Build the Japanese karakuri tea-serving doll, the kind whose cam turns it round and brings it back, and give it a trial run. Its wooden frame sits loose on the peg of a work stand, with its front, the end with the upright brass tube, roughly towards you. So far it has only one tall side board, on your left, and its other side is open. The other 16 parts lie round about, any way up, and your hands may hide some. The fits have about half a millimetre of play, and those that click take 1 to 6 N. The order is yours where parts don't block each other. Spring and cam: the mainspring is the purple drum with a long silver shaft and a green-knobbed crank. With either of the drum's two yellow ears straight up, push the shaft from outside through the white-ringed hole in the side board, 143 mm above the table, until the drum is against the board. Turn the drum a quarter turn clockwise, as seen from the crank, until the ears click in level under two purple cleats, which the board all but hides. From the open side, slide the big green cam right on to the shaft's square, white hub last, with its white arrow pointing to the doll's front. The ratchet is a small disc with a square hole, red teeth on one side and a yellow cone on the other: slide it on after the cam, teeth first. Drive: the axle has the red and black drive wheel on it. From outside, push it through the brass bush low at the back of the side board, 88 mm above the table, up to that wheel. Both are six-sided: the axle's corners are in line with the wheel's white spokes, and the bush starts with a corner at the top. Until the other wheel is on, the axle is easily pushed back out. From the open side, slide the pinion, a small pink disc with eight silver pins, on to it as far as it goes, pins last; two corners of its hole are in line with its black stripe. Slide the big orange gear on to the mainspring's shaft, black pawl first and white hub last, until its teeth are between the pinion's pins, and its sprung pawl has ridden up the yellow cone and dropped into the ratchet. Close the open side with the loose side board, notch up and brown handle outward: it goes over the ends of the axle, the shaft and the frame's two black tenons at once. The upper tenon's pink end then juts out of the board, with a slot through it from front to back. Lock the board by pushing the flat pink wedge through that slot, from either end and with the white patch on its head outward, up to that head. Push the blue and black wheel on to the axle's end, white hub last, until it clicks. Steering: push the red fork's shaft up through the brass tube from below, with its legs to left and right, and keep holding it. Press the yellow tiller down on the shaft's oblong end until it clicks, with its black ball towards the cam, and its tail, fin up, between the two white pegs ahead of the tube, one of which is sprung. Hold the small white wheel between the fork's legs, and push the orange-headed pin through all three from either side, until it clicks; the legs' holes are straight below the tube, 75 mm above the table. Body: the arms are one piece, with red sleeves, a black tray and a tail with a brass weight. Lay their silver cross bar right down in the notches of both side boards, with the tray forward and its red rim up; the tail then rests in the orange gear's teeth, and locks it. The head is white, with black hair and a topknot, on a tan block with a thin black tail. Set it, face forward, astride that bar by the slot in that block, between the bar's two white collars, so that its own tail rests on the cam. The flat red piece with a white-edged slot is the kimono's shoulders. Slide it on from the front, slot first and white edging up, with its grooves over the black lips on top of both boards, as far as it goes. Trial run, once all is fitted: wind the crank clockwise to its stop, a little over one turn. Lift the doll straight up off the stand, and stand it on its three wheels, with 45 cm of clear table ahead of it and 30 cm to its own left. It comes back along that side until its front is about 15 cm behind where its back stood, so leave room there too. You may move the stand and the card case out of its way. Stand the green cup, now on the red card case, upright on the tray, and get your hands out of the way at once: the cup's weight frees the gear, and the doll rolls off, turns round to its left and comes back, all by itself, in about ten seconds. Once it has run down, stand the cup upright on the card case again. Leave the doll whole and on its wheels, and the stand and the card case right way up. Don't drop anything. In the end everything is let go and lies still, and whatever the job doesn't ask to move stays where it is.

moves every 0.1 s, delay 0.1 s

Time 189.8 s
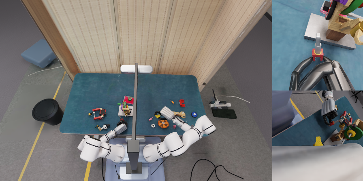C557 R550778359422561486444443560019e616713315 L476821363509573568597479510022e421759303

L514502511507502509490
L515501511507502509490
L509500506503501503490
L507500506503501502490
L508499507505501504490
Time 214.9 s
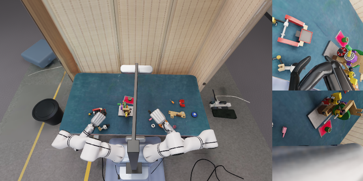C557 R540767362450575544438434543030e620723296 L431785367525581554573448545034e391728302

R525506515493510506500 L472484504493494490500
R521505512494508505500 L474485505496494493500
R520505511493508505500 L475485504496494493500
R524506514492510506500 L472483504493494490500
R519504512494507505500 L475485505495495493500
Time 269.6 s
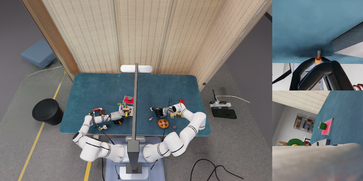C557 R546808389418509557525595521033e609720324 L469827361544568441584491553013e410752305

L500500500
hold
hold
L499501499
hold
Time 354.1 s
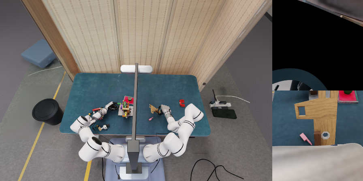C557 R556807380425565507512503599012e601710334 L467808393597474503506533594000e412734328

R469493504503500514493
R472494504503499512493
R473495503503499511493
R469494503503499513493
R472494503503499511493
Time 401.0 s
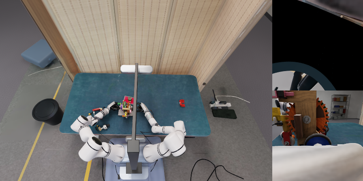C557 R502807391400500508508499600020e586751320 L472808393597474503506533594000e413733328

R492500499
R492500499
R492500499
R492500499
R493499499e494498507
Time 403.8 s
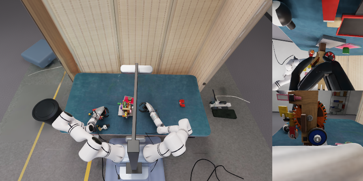C557 R516804390401509509509494599031e595743321 L443804374586550507485513598024e397706323

R531488496504501492500 L480503492500498512500
R529488494504501491500 L482502494500498512500
R530487492505501490500 L481504494499498513500
R531486493505502491500 L483503495499498512500
R531487493504502490500 L482504496499498512500
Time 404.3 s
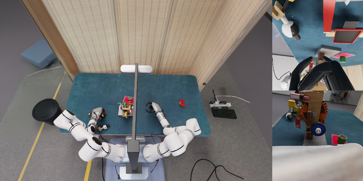C557 R532798387404526512508483598031e606734318 L434805371572569509481508598024e400705326

R532486493505501490500 L482505498499497513500
R532486494505501491500 L482505498499497513500
R531488493504502490500 L483505499498497512500
R531487493505502490500 L481505499498497513500
R531486493505501490500 L482504500499498513500e507509506
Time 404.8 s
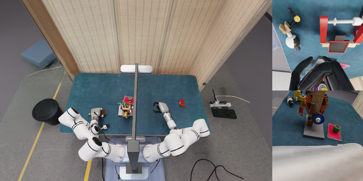C557 R548791384411543517505472596031e614724313 L426807371554584509476504597024e405708331

R532487493505501489500 L482504501499498512500e507510505
R532486493505502490500 L482505502499497512500
R531487493504502490500 L483504502499497513500
R531487494505502490500 L490503500500498507500
R532487494505501490500 L496501500
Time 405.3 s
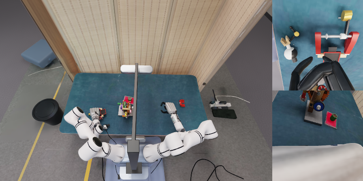C557 R566784380423559525500461592031e620714307 L419809371534594510473500596024e410712335

R530489494504501491500 L495501499
R519492496503501494500 L494501499
R515494496502501495500 L495501499
R515493496502501495500 L495501498
R516494497502502496500 L496501498
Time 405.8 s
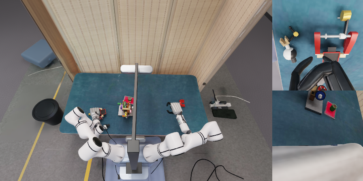C557 R576780378431566529496456590031e622708303 L419809371534594510473499596024e410713335

R512495498502501497500 L497500499
R510496498501501497500
R510497499501501497500
R508497498
R508497498501501498500
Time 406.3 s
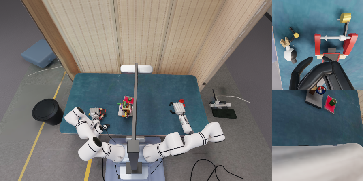C557 R581777377435569531494454589031e622705301 L418809371533594510472500596024e410713335

R509497499501501497500
R508498499
R505499499
R503500499
hold
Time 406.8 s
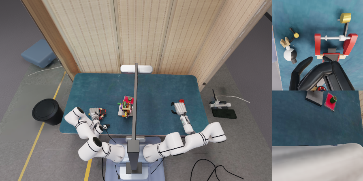C557 R584776376437571532493453588031e622704300 L418809371533594510472500596024e410713335

hold
hold
hold
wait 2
L503509501
L505515502
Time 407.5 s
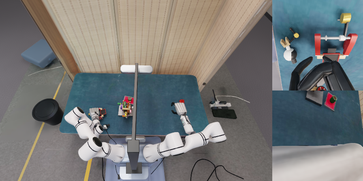C557 R584776376437571533493453588031e622704300 L418809371533594510472499596025e410713335

L507515501
L506512501
L505510501
L505509501
L504507501
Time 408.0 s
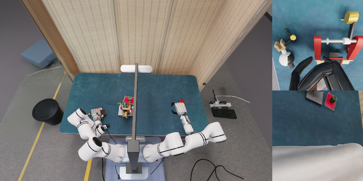C557 R584776376437571533493453588031e622704301 L420816372533594510472500596025e413719335

L504506501
L504506501
L503505501
L502503501
L502501501500500500491
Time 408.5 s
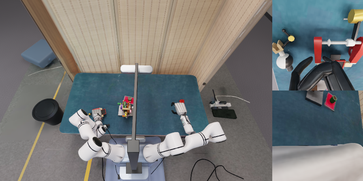C557 R584776376437571533493453588031e622704301 L421819372533594510472500596025e414722335

L502500501500500500491
L502499501
L502499501
L502499502
L502500501
L501502501500500499482
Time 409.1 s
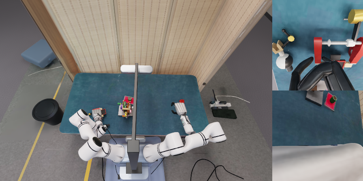C557 R584776376437571533493453588031e622704301 L421819372533594510472500596021e414722335

L500503501500500499482
L499503500500500500490
L499502498499500500490
L500502497499500500490
L500502497
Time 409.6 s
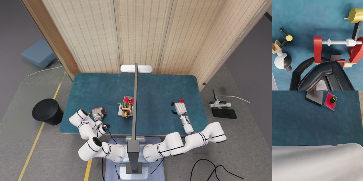C557 R584776376437571533493453588031e622704301 L421819373533594510472499596015e414721335

L500502497
L500502498
L499502498
L499502498
L500502498
L500502498
L500489498
L500476498500501499490
L503463507502504499490
L505458511504506499490
L511454514505510497490
L513451516505512497490
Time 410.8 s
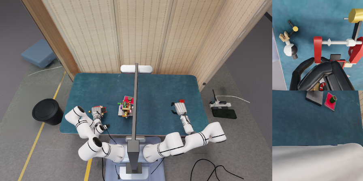C557 R584776376437571533493453588031e622704301 L425804373538592507481500598015e410706334

L514448519506515496490
L516447519507517495490
L516446518507517496490
L517446519507517496490
L518452515506518497490
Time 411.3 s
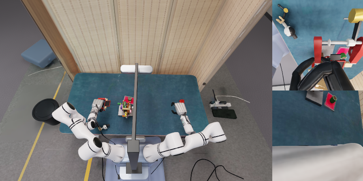C557 R584776376437571533493453588031e622704301 L436779381549587502511491599015e406683326

L518457510506518499490
L522464505505518501490
L525468502505519502490
L528474497504519502490
L527478494504518503490
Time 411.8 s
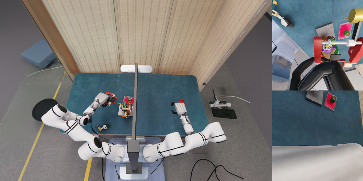C557 R584776376437571533493453588031e622704301 L447764381549587492539486591015e406668316

L517486497503511502490
L517486498504511502490
L526483494503516502490
L520485497503512502490
L517485497504512502490
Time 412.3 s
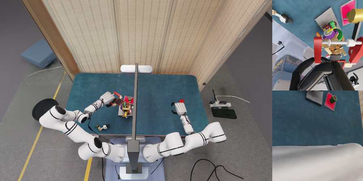C557 R584776376437571533493453588031e622704301 L459757377543589483562485577015e407663312

L525483493503516502490
L520486497504512502490
L518486497504512502490
L526484493503516502490
L520486497504512502490
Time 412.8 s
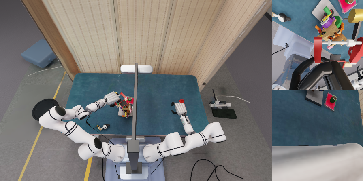C557 R584776376437571533493453588031e622704301 L470751372536590475579485559015e409661311

L516491498503512502490
L519492496503517503490
L518498499505520504490
L512506501505519504490
L504518504504519505490
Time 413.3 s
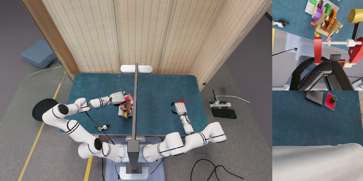C557 R584776376437571533493453588031e622704301 L477750371523593471593488535015e412662316

L500524507503520505490
L497527508503517505490
L498523505503515504490e503522522
L499518503502512503490
L500509503501507501490
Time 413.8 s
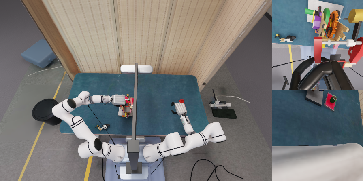C557 R584776376437571533493453588032e622704301 L475762375506596472600496508015e415671327

L500507502501506501490
L499509502501507502490
L499509501501506501490
L501506501501505501490
L500506501501505501490
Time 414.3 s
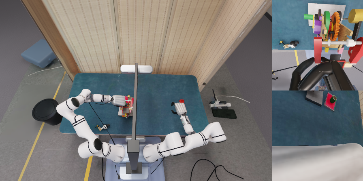C557 R584776376437571533493453588032e622704301 L475766376502596473600498500015e416676332

L500505501501505501490
L500505501500505501490
L500505501501505501490
L501502500501503500490
hold
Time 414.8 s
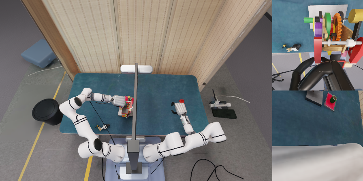C557 R584776376437571533493453588032e622704301 L474770377498597474600500493015e417679334

hold
hold
L500502499
L500505499500499499490
L500506499
L501506499
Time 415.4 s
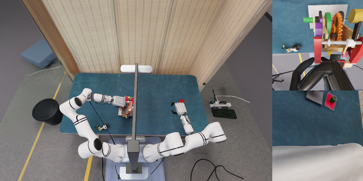C557 R584776376437571533493453588032e622704301 L474771377499597474600500493015e417681335

L502505499
L502505500
L501505500
L501504500
L501505501
